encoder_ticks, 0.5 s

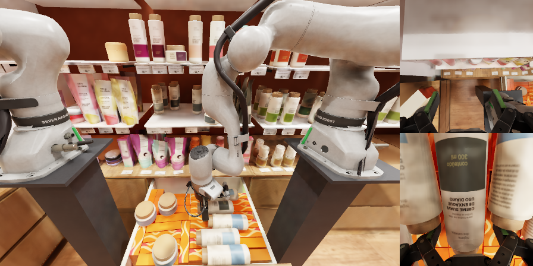R joints 76 80 4 -102 -59 174 -134, -6 -44 214, 0 -9 -100, -100 -4 0, 91. L joints 27 -86 32 -157 15 97 39, 137 683 956, 49 -1 -87, 1 -100 2, 91. Camera -427 -3 851, 89 -3 -46, -2 -100 1
2917,2959,2097,891,1374,4026,529,91,2351,1066,2416,262,2221,3152,2487,91

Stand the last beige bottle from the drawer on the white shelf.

2957,2930,2052,835,1358,4073,586,91,2351,1066,2416,262,2221,3152,2487,91
